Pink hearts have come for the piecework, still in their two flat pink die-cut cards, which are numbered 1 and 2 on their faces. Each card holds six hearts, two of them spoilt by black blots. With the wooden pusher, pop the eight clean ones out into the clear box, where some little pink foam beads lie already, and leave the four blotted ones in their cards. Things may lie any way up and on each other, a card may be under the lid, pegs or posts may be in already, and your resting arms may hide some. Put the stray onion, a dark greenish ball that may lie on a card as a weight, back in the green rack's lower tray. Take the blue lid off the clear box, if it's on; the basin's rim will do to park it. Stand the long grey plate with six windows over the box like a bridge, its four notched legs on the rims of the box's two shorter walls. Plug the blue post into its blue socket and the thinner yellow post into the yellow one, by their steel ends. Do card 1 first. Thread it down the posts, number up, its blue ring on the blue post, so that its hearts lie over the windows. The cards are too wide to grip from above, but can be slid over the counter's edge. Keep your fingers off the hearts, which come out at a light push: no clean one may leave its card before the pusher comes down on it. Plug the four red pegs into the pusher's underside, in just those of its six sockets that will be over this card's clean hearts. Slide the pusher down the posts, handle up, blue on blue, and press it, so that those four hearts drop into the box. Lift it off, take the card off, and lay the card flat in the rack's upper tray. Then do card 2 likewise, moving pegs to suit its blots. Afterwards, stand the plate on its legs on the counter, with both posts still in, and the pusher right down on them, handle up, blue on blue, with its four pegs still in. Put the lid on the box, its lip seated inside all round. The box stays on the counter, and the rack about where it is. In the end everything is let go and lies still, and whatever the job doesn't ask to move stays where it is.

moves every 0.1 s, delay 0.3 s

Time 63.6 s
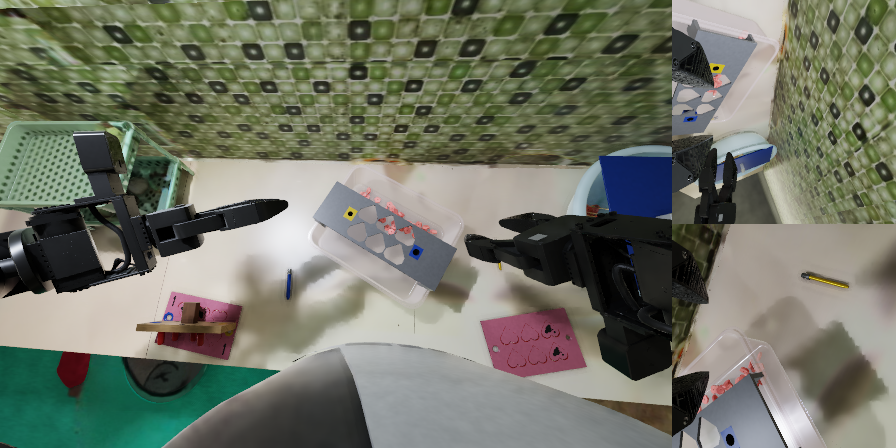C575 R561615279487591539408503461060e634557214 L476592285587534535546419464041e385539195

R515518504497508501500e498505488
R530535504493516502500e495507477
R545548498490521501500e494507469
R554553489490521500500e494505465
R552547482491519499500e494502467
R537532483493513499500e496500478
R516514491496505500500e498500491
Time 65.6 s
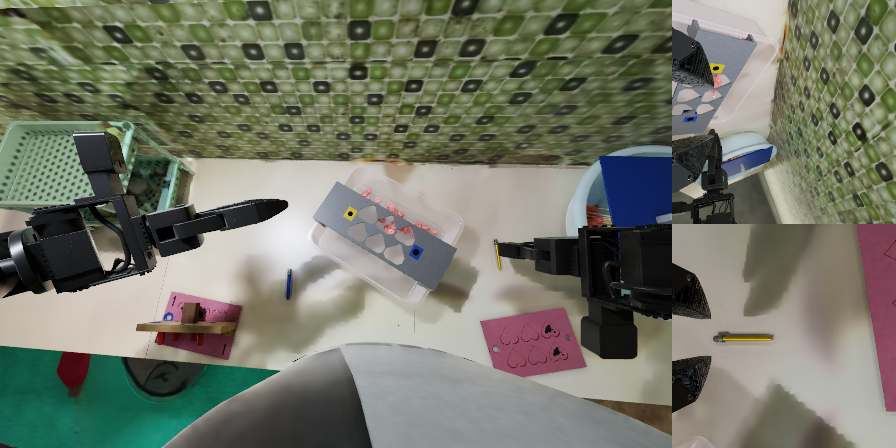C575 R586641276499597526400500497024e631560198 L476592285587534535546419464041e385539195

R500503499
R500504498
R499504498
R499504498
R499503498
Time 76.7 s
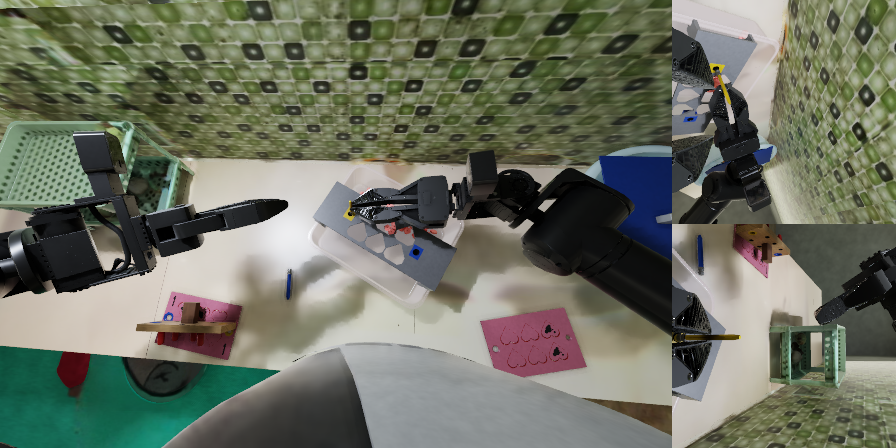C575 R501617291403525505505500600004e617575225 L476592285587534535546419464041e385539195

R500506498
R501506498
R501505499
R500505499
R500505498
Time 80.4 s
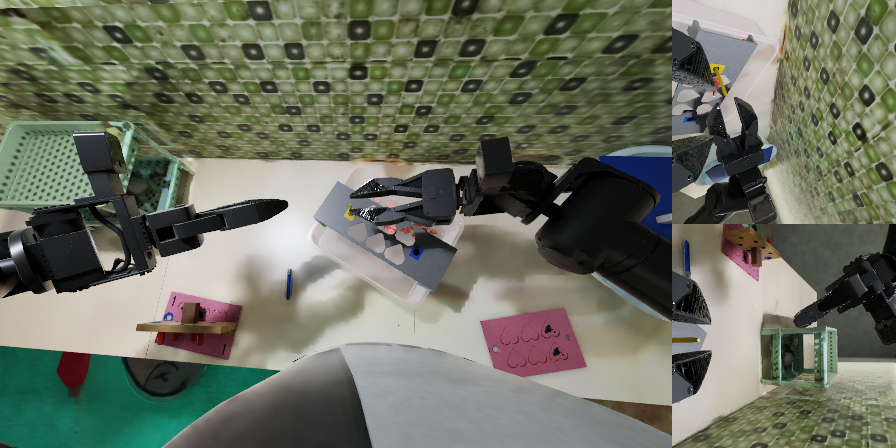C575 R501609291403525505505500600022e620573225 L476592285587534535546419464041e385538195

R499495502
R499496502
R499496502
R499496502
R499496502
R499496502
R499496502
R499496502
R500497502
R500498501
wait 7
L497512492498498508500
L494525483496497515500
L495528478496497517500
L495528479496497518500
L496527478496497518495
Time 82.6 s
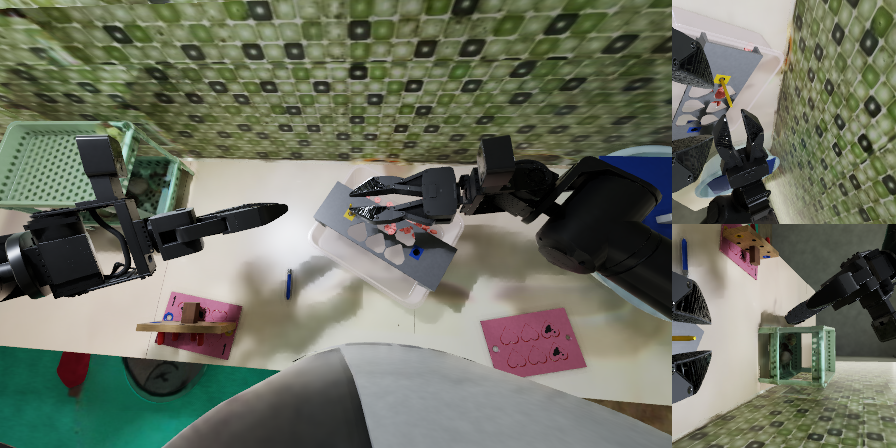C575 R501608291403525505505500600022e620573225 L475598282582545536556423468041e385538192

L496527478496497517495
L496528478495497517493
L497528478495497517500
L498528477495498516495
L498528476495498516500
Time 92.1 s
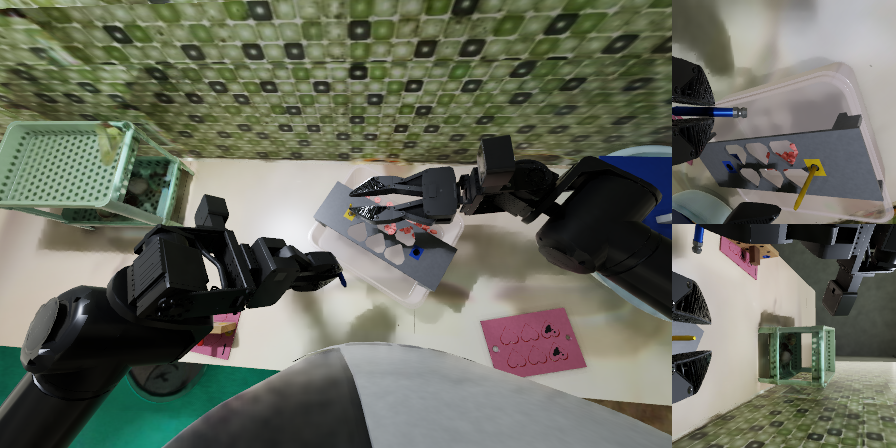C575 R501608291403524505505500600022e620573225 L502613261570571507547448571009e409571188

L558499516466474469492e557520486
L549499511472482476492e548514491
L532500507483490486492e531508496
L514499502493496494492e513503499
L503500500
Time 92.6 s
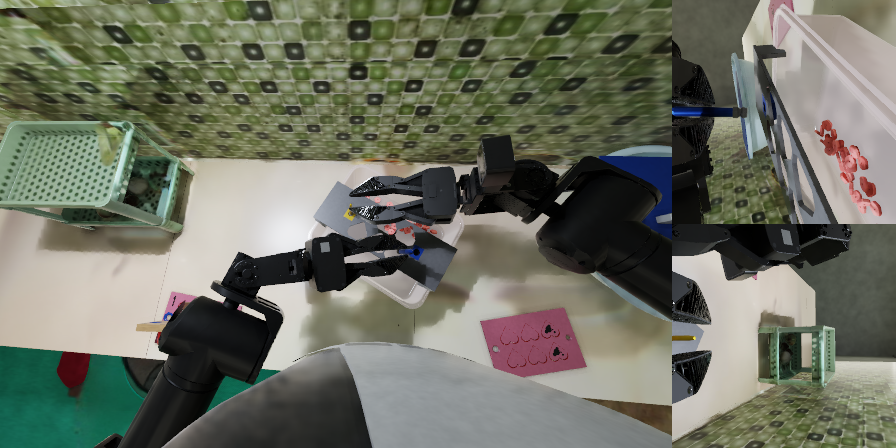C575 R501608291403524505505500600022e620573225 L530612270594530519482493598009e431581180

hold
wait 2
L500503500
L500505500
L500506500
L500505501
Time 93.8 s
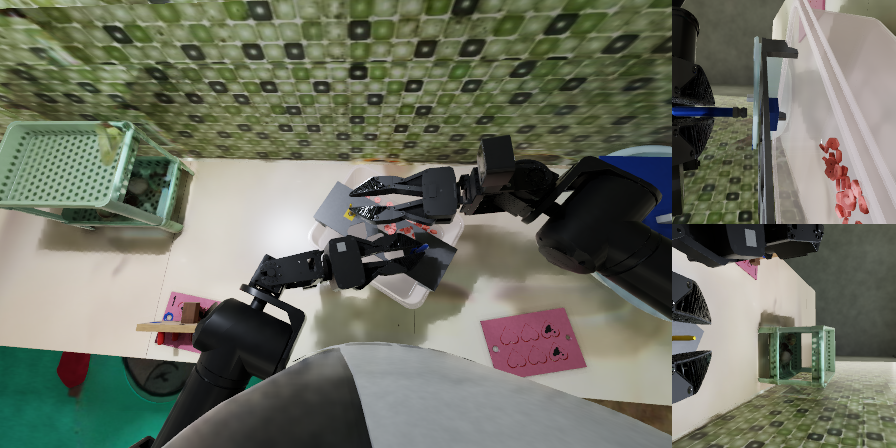C575 R501608291403524505505500600022e620573225 L534614270594526521478500598009e437583180

L500505501
L500505501
L500504501
L500504501
L500505501
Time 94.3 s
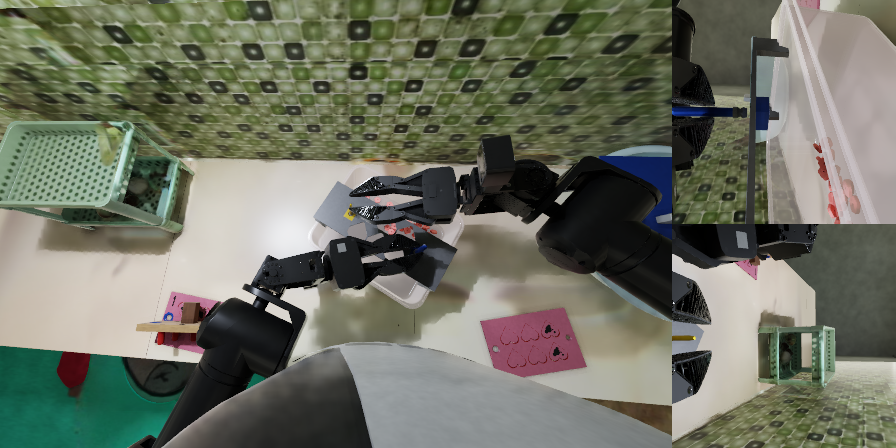C575 R501608291403524505505500600022e620573225 L534617270594526521478500598009e437583180

L500505500
L500505500
L500505501
L500505501
L499505501
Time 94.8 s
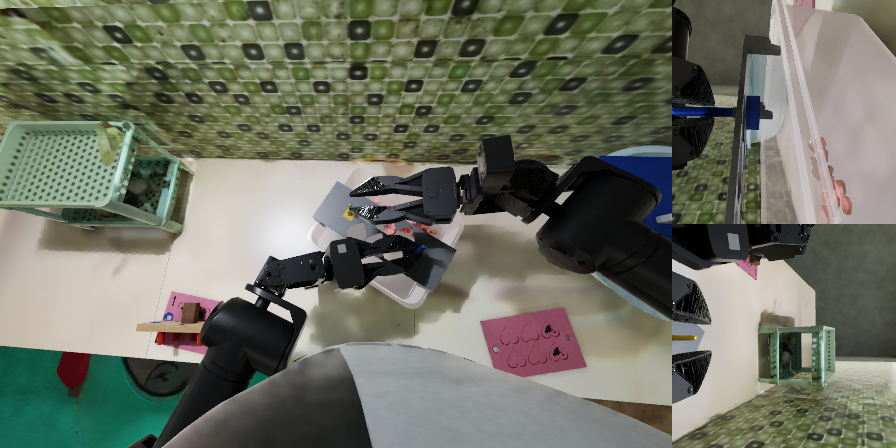C575 R501608291403524505505500600022e620573225 L534619270594526521478500598009e437583181

L499507500
L499507500
L499505500
L499503501
L499503501
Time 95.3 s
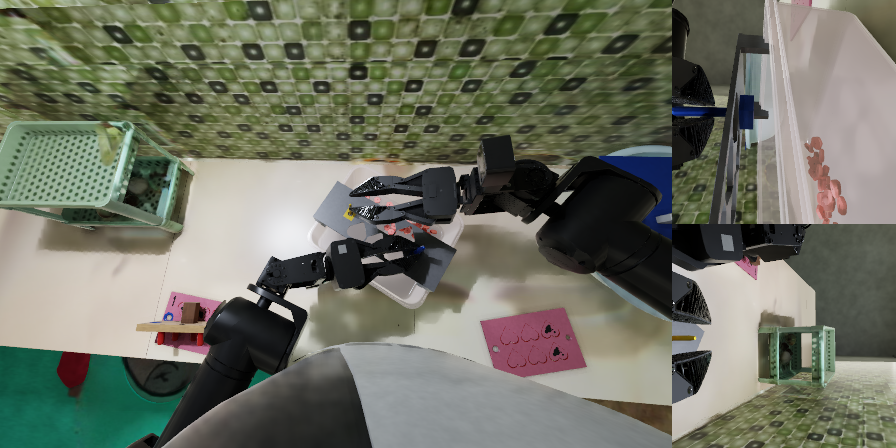C575 R501608291403524505505500600022e620573225 L534621270595525521478500598009e437584181

L499503501
L499503500
L499503500
L499503500
L499503500
L499503500
L500501500
L500500500
L500500500500500500519
L500500500500500500519
L500500500500500500516
L500498500501500500507
L500498500
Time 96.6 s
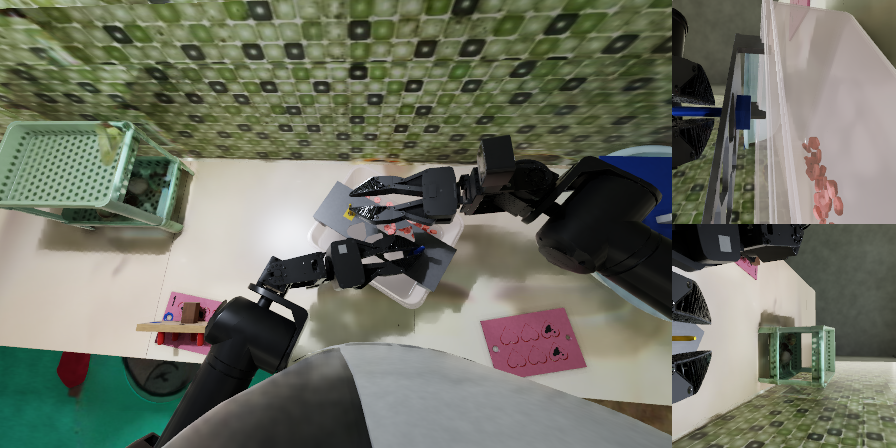C575 R501608291403524505505500600022e620573225 L534621270594525521478501598020e437584181

hold
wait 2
L500486500
L500474501
L500467501
L500467500
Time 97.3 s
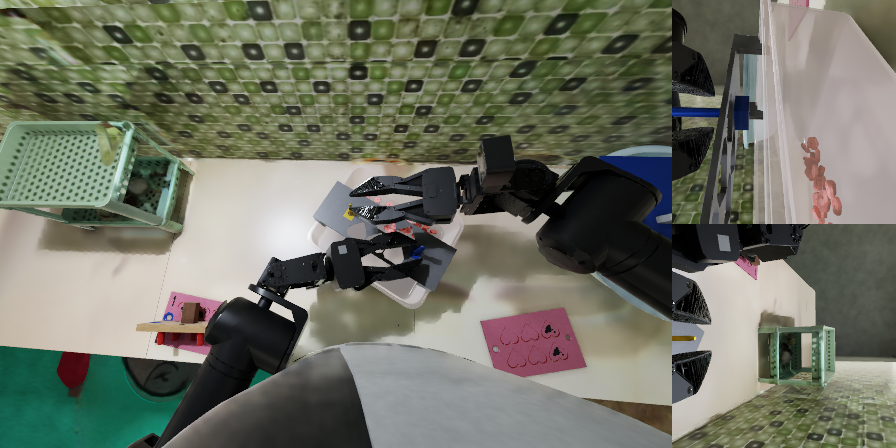C575 R501608291403524505505500600022e620573225 L534620270594526521478500598027e437584181

L500480500
L500492500
hold
hold
hold
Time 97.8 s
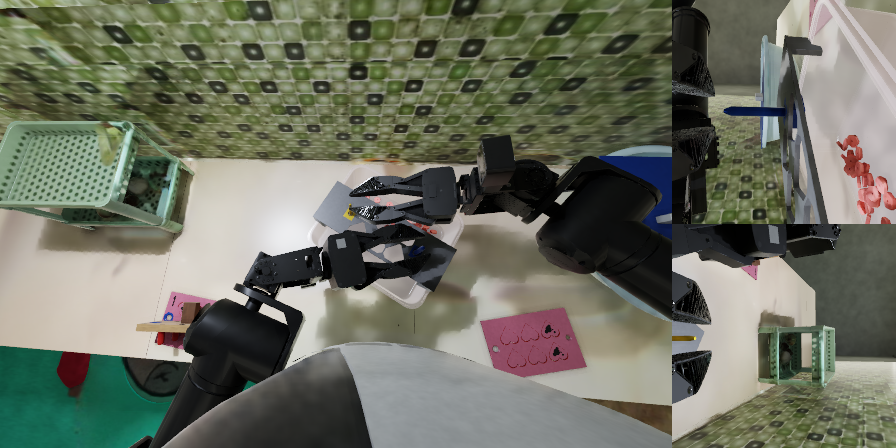C575 R501608291403524505505500600022e620573225 L534608271594525521478500598027e436582178

L492503498501501503500e497497497
L471512494503501511500e489490489
L444522489506502521500e479479481
L422526483507504530500e472470475
L409522479507506536500e468463474
L406512478507507537500e467459477
L414502480506508535500e470460482
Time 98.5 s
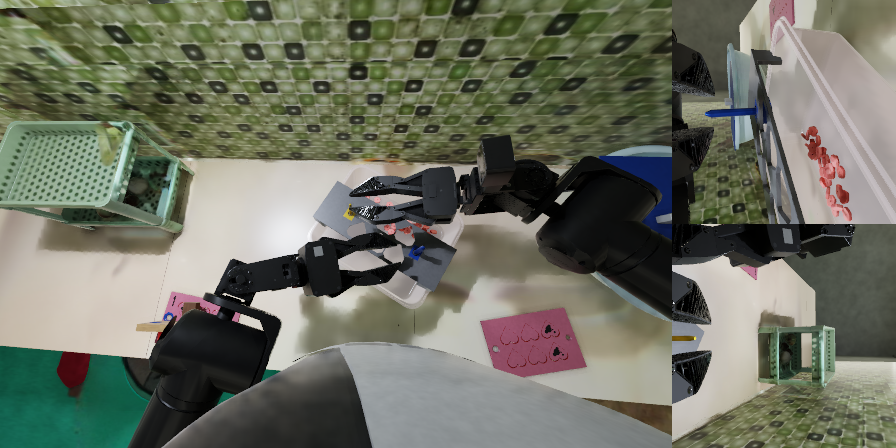C575 R501608291403524505505500600022e620573225 L514617266585550520484488598027e430575173

L432496484504508528500e476467488
L460494492503505517500e485479494
L483497497501502507500e494491498
L497499498
hold
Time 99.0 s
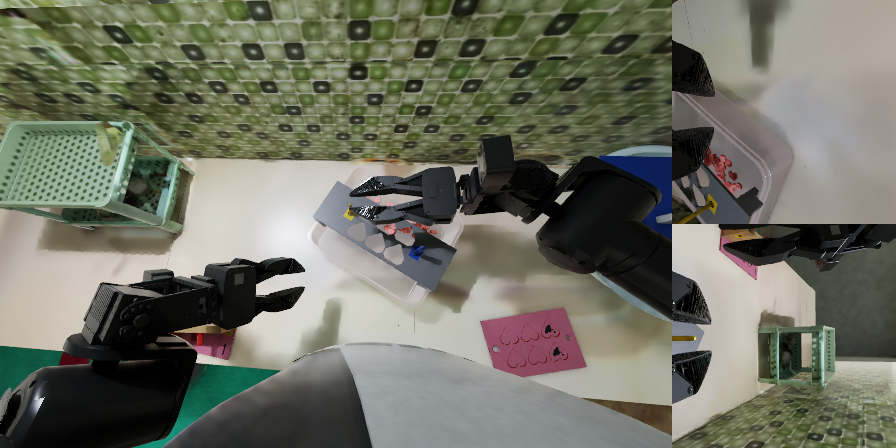C575 R501608291403524505505500600022e620573225 L476619257550585517507476597027e418559165

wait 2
L488506494498498504500e499493496
L458519477493495515500e496475487
L424528457488492526500e493455480
L408522444486492531500e491443480
L413509446487494529500e492444486
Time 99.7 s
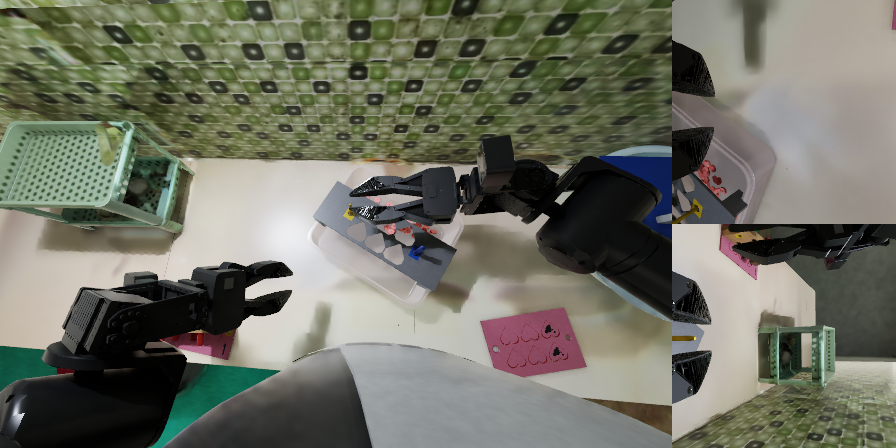C575 R501608291403524505505500600022e620573225 L468622253540591515506481598027e416552162

L442500463491497520500e494461493
L476498484496499508500e497483498
L497499496
hold
hold
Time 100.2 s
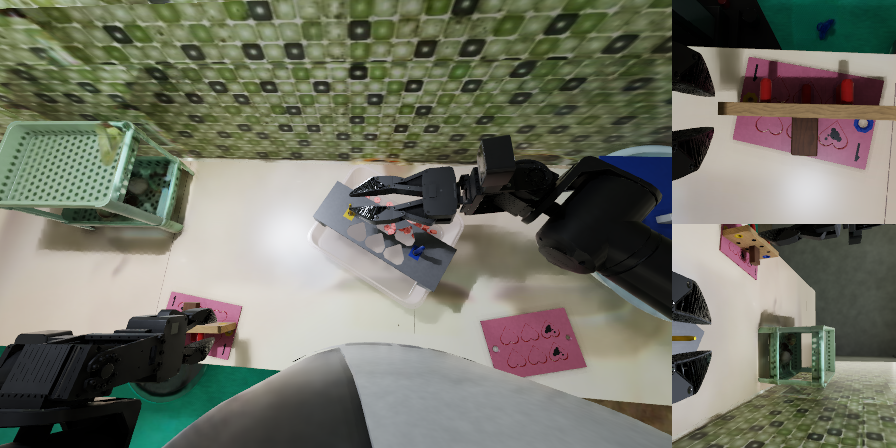C575 R501608291403524505505500600022e620573225 L434628233500600500500500600027e413534156

hold
L494508501500501500505
L489515501500501500505
L485516500
L491509500
L495508501
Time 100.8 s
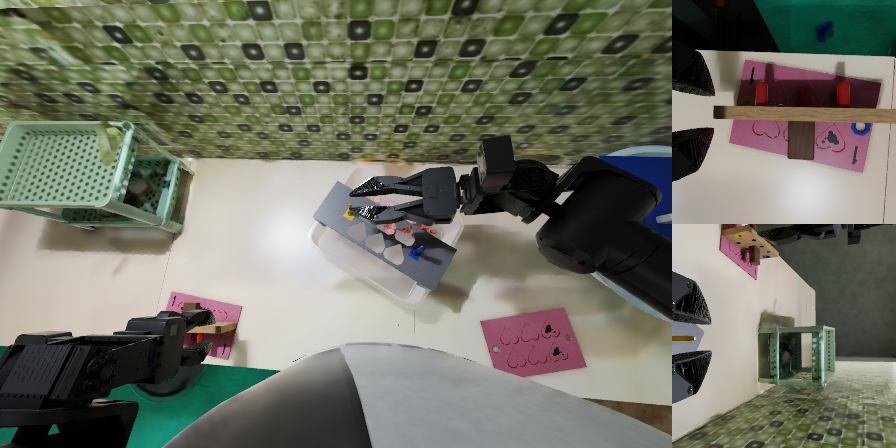C575 R501608291403524505505500600022e620573225 L433630233501600500501500600029e413533156

L498510501
L499511500
L499509500e495505505
L499507500e494504505
L499506499
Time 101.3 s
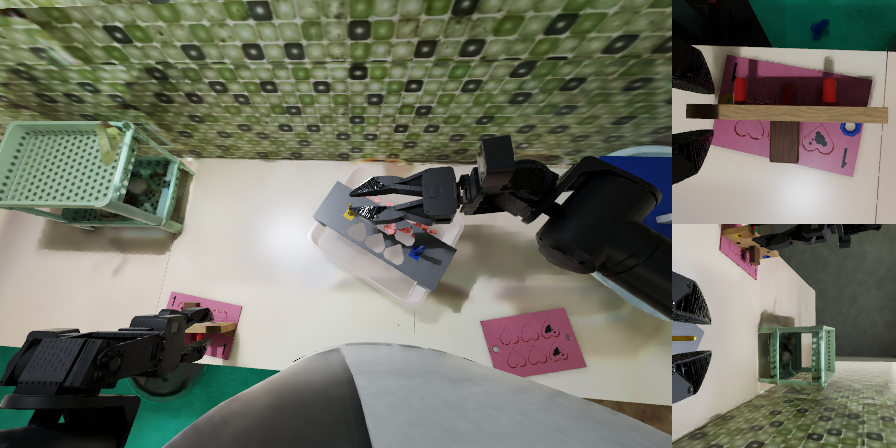C575 R501608291403524505505500600022e620573225 L430635233500600500501500600031e411534158

L499506499
L499506500
L500506500
L500504500499500500469
L500502500499500500469
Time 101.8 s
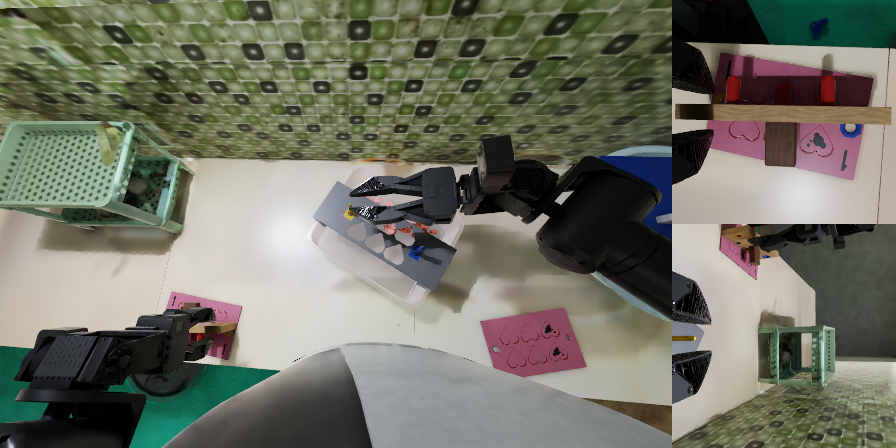C575 R501608291403524505505500600022e620573225 L429638233500600500501500600031e410536159

L499501500500500500478
L499500500500500500487
L499500500500500500487
L499501500500500500487
hold
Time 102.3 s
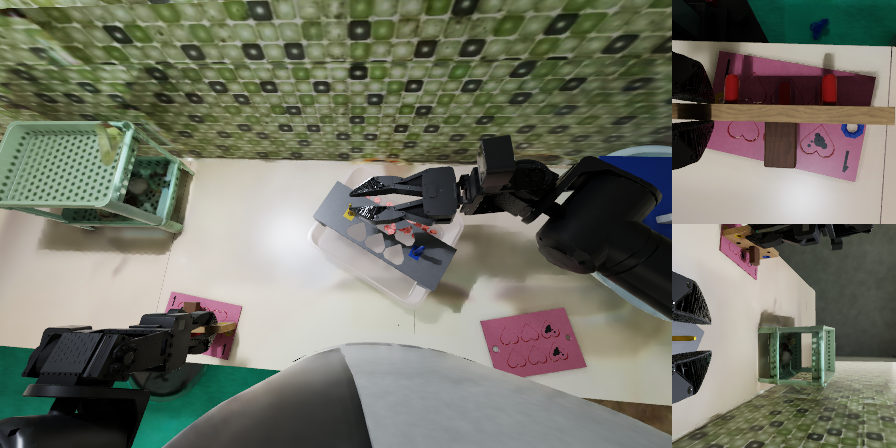C575 R501608291403524505505500600022e620573225 L430639233500600499502501600014e410536159

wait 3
L500490500
L500480500
L500475501
L499475500
L499484500
L499494501
hold
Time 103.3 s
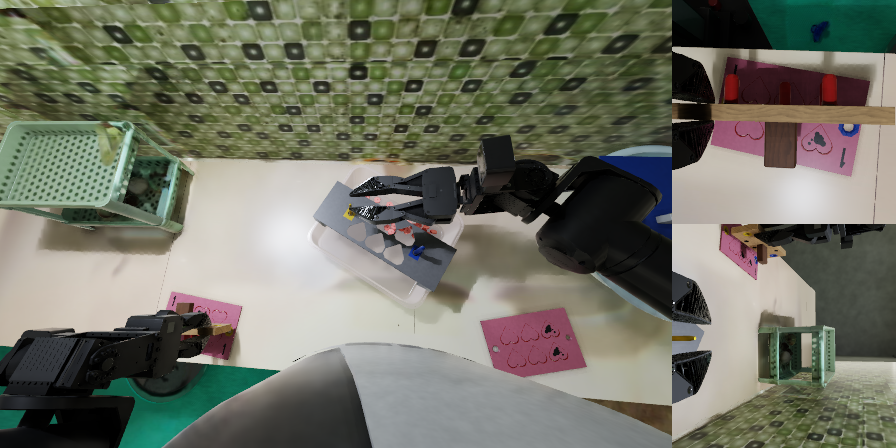C575 R501608291403524505505500600022e620573225 L429631233501600499501501600014e410532158

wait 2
L500499502501500501490e500501500
L498500507504502502490e500498499
L497500513509504504490e501493498
L495499518513506506490e501488497
L499497521515509507490e502485497
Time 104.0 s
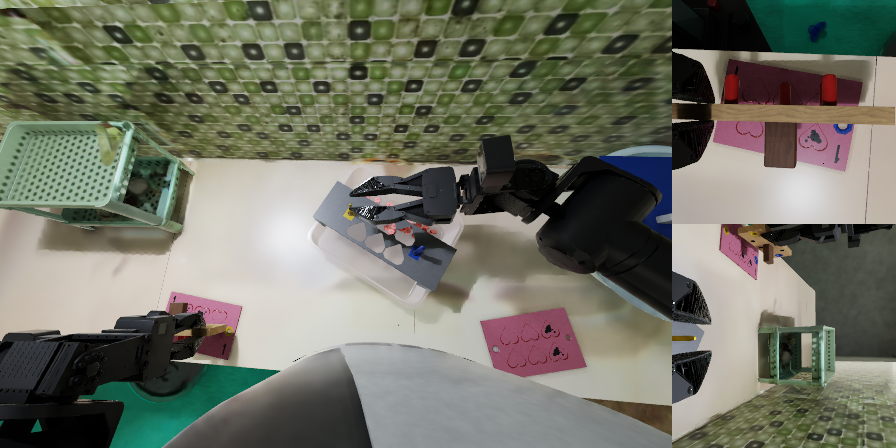C575 R501608291403524505505500600022e620573225 L429629234499600502503498600014e411529157

L503493523517511507490e502483497
L511488524518513505490e503480497
L517484523519515505490e503479497
L523480522519516504490e503479498
L530479517517516501490e503479499
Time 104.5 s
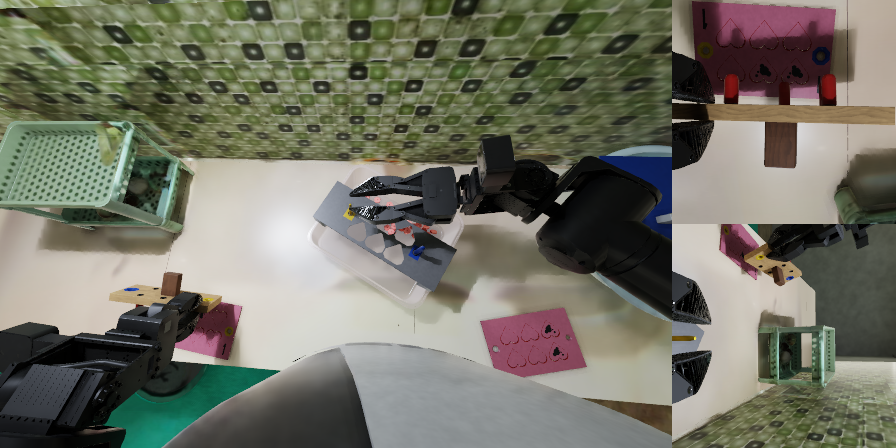C575 R501608291403524505505500600022e620573225 L428626248489593534522469592014e412522156

L532477514516516500490e503480499
L532478510514514500490e503482500
L530481506511512499490e503486500
L526485503508509498490e502488500
L515490500504505499490e502492500
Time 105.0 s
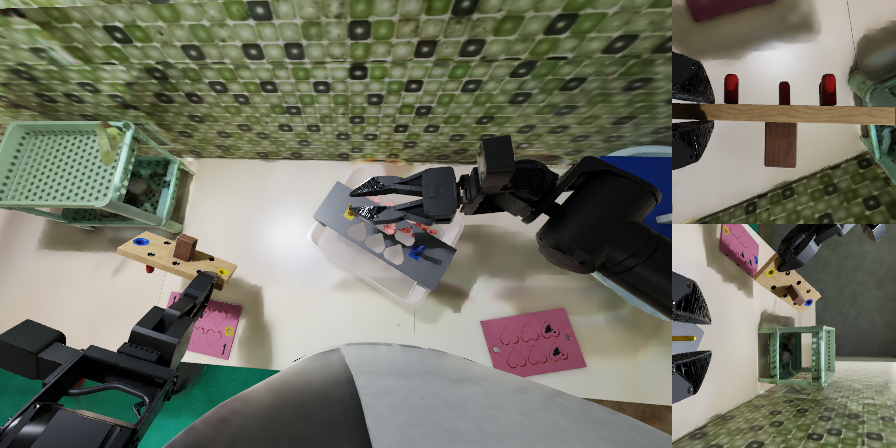C575 R501608291403524505505500600022e620573225 L441614259499576565548443567014e413513155

L506496499e501496500
L502498500
L501499501
hold
hold
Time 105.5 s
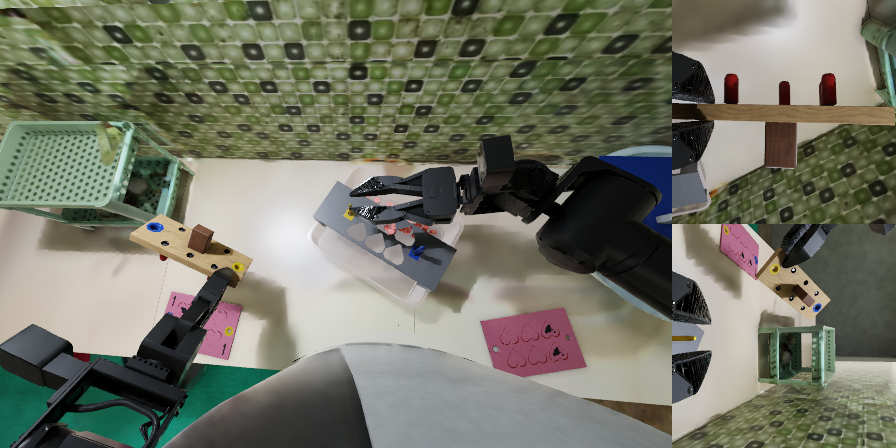C575 R501608291403524505505500600022e620573225 L448610260507571570553438558014e413510156

L503498504503503501490e497503502
L508497515509511504490e489512506
L516496526516521507490e479524512
L524494535523530511490e471534520
L531493537528537515490e466540528
L535496534529542517490e465541537
L532502528528544519490e466537544
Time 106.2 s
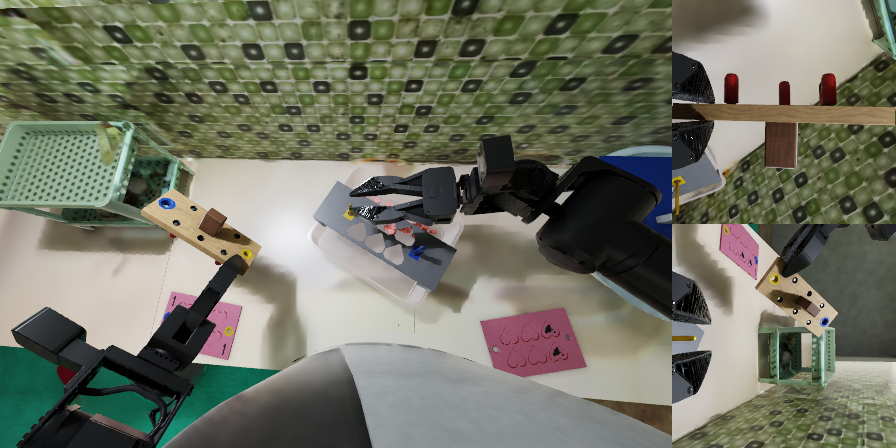C575 R501608291403524505505500600022e620573225 L455607269522556580571435526014e406517161

L525507524527543521490e469532548
L515513520524539522490e474525548
L504515519520533521490e480518544
L497514517515524517490e486511535
L495509513509514511490e492505522
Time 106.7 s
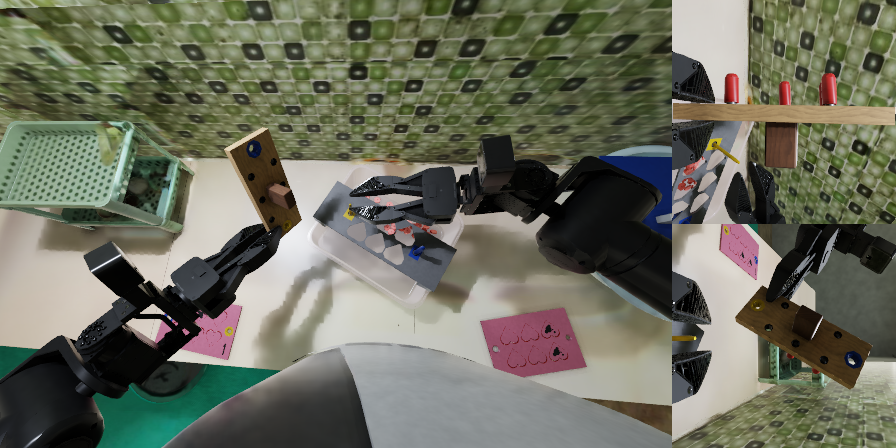C575 R501608291403524505505500600022e620573225 L471609282567534566574471439014e391534179

L497503506503505504490e497502509
L499500502
hold
hold
hold
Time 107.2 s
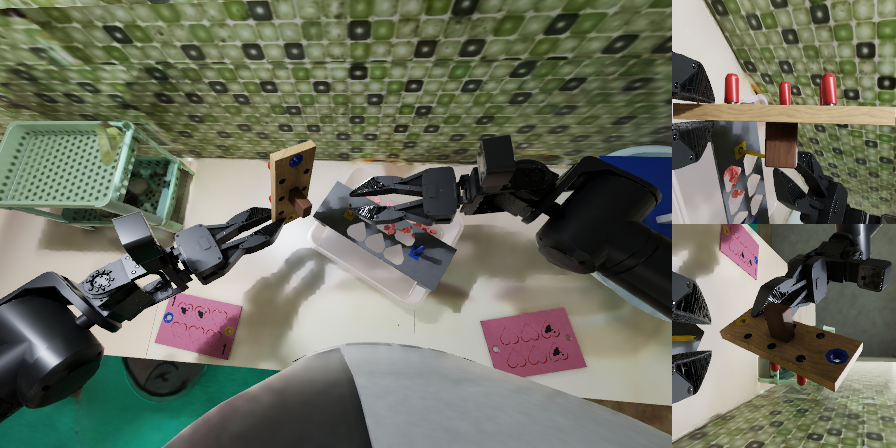C575 R501608291403524505505500600022e620573226 L470613286575538554561492421014e386538191

R497496500502499500500e499500503
R489483499508494501500e496502509
R479467495518487502500e491503518
R471454490526481503500e487504526
R467450482532476502500e483503534
R467453476539472499500e479500541
R472461472544469496500e476496546
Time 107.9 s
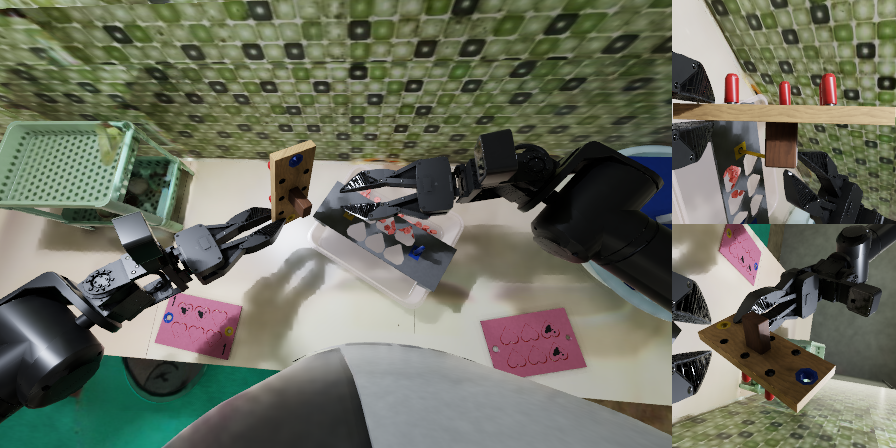C575 R494597289403523494489477597022e617573232 L470613286575538554561492421014e386538191

R478473473547468492500e474490549
R485486481549469488500e473485550
R492495492550471486500e473479548
R497499506549475484500e474475544
R501501518547480483500e475473539
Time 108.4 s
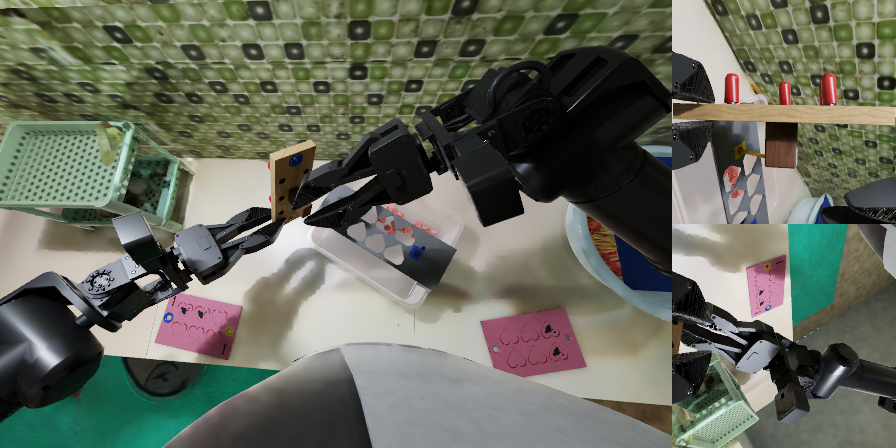C575 R483582275419550470442425532022e605570253 L470613286575538554561492421014e386538191

R502497526542483485500e477474533
R503494528535487487500e480476526
R502492526527492490500e485481519
R501494515516495494500e491488511
R499497504506498498500e496495504
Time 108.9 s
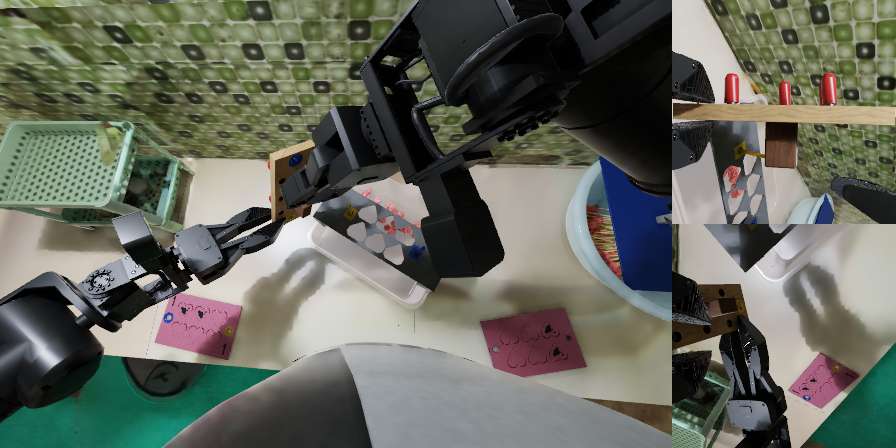C575 R484583285445584501425452454022e594559271 L470613286575538554561492421014e386538191

hold
hold
hold
hold
R499510500e502503498
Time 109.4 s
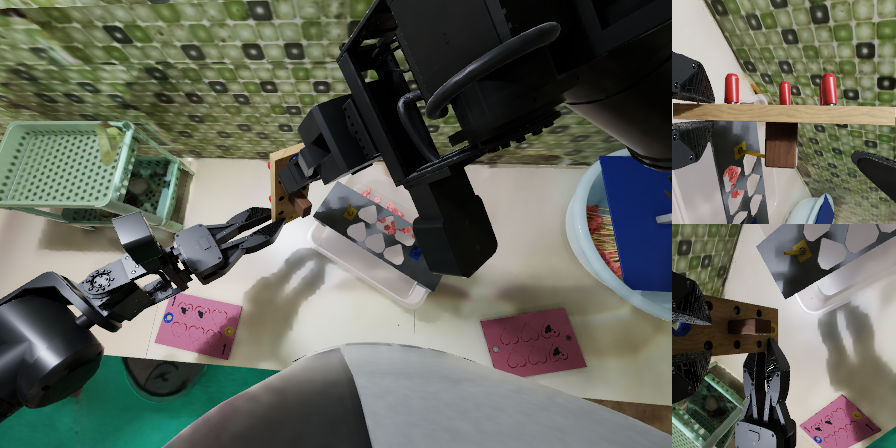C575 R484581289449585511425463445022e591556274 L470613286575538554561492421014e386538191

R499529501e506509493
R502536499e507511490
R503522498e505507494
R501506499
hold
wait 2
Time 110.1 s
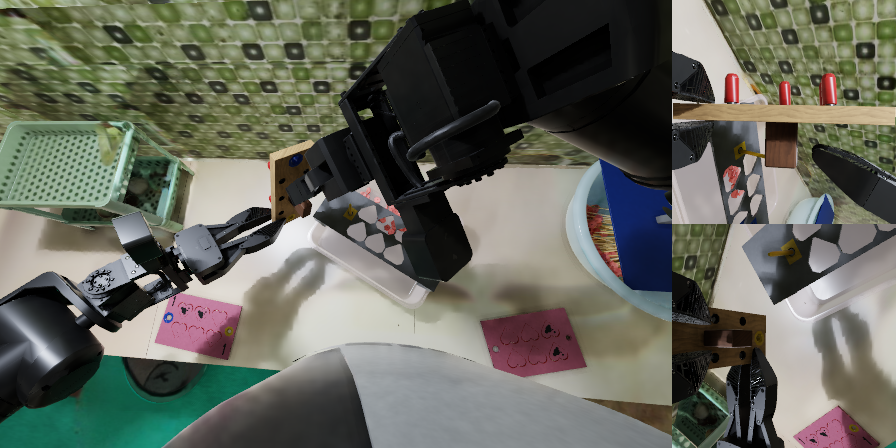C575 R484591289449585511425463445022e593558272 L470613286575538554561492421014e386538191

R499505499500500500518
R498508498500500500518
R497509497499500500513
R496508497
R497507498
R497507498
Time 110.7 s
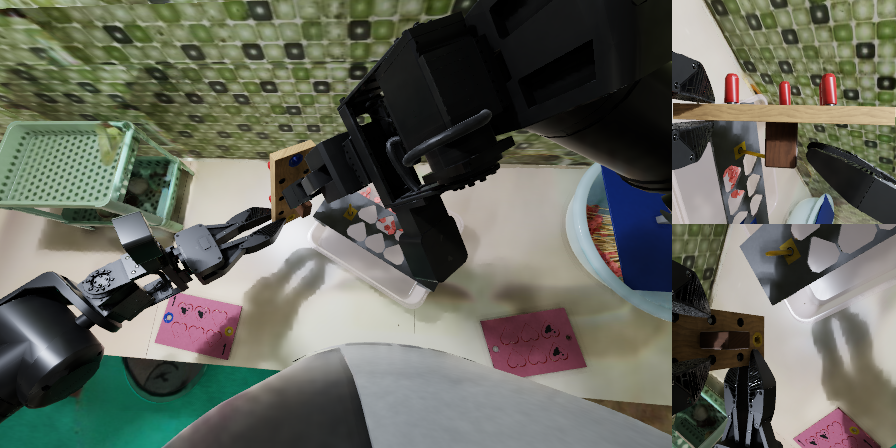C575 R483593289449585511425463445039e592559272 L470613286575538554561492421014e386538191

R497506498
R498506497
R498505498
R498505498
R498504498
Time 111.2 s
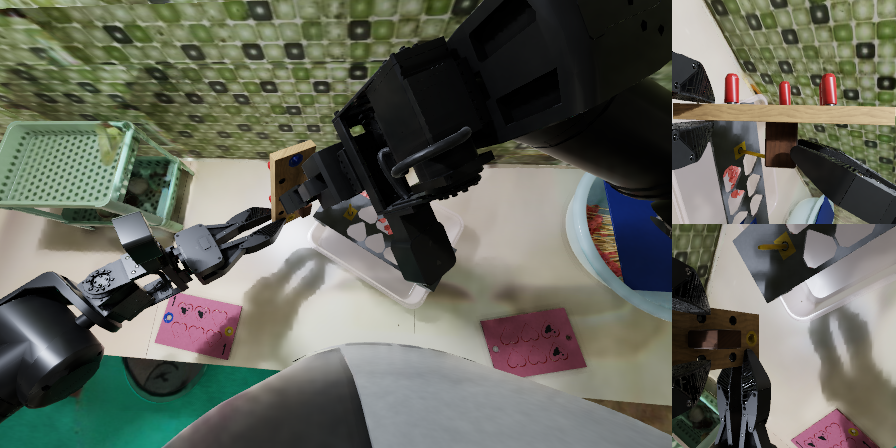C575 R482596288449585511425463445040e592561271 L470613286575538554561492421014e386538191

R498504498
R498503499
R498503499
R499503499
R499504498
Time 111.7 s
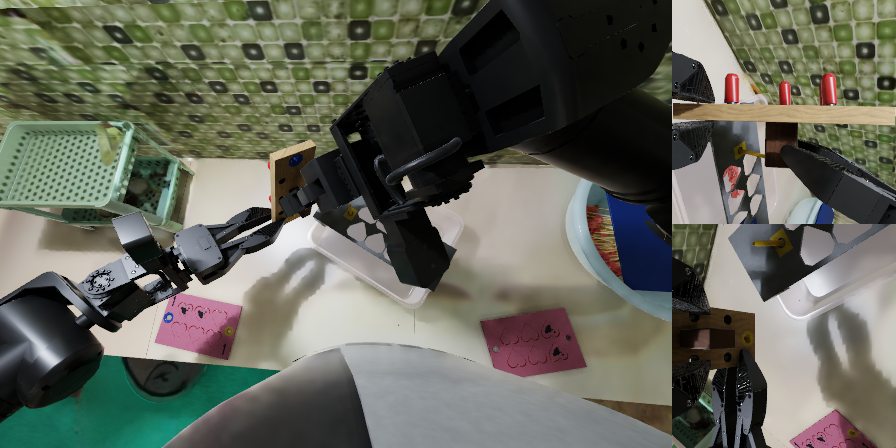C575 R481598288449585511425463445040e591562270 L470613286575538554561492421014e386538191

R499504499
R498504499
R498503499
R498503498
R499503498
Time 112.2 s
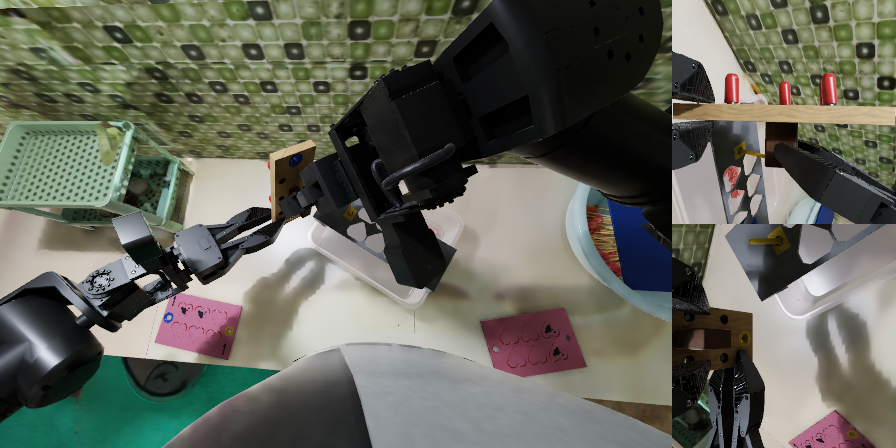C575 R481599288449585511425463445040e591562270 L470613286575538554561492421014e386538191

R499503498
R499502499500501500460
R499501499500501500460
R499500498500500500471e502496502
R500501499500500500483e502496502
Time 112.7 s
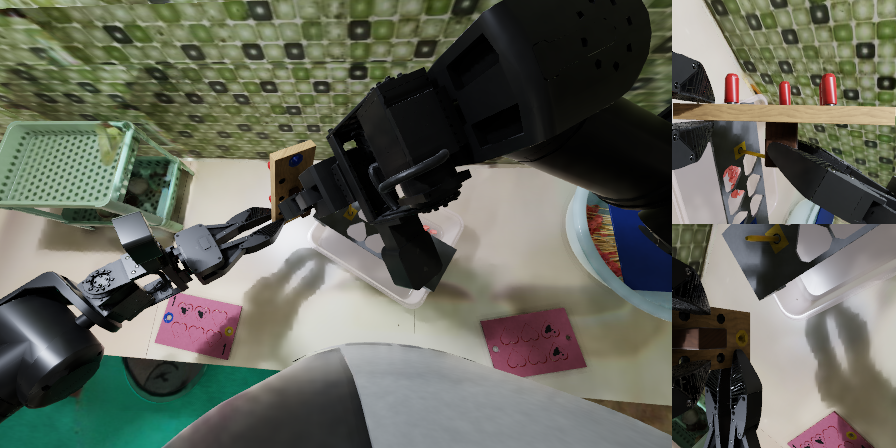C575 R480600287449585512425463446029e591563270 L470613286575538554561492421014e386538191

R501501499500500500483
R501500499500500500483
hold
hold
hold
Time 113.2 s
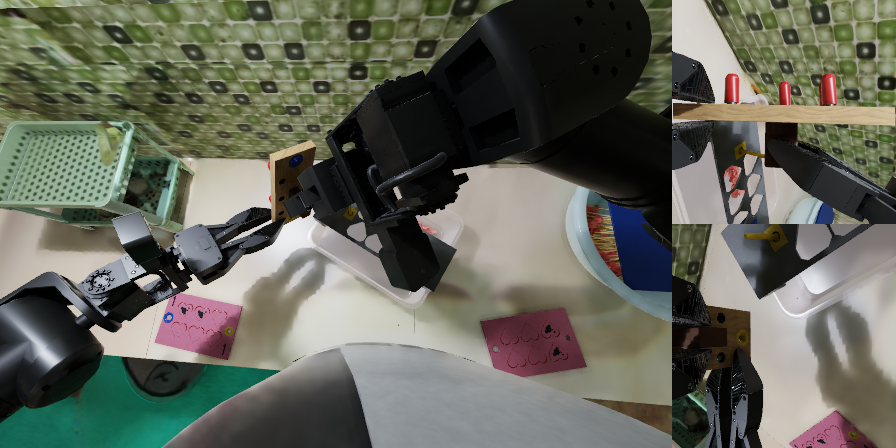C575 R480600287449585512425462446018e591562270 L470613286575538554561492421014e386538191

hold
L500500500500500500517
L500500500500500500517
L500500500500500501515
L500501500500500501506
hold
L499502499
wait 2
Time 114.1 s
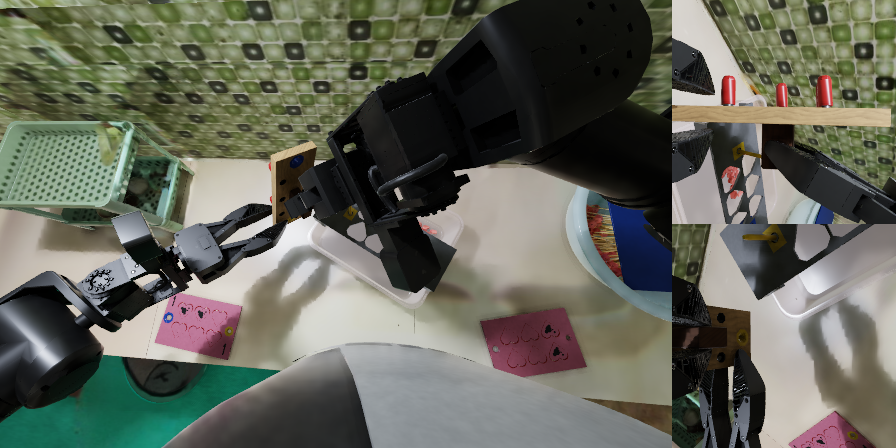C575 R480601287449585512424463446018e591562270 L470613287575538554561492421029e386537190

L494499495
L490497492
L489496492
L492496494
L494497495
L495498496
L496498496
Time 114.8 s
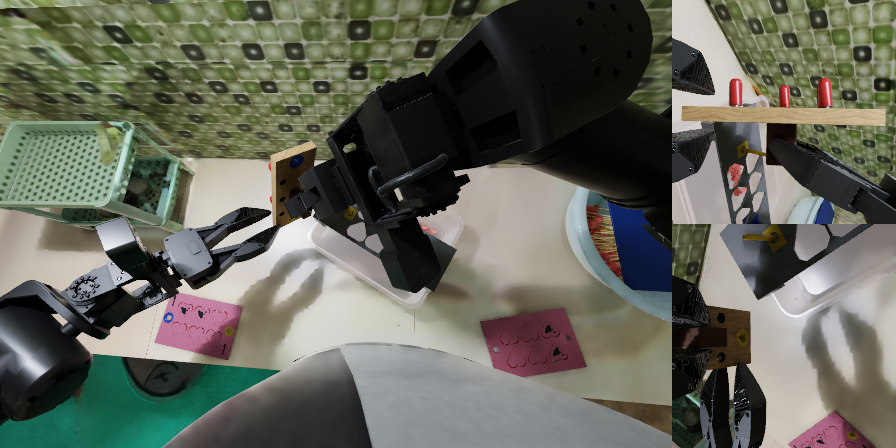C575 R480601287449585512424463446018e591562270 L466611284575538554561492421029e387535187

L496498496
L496498496
L496499496
L497499497
L498500498
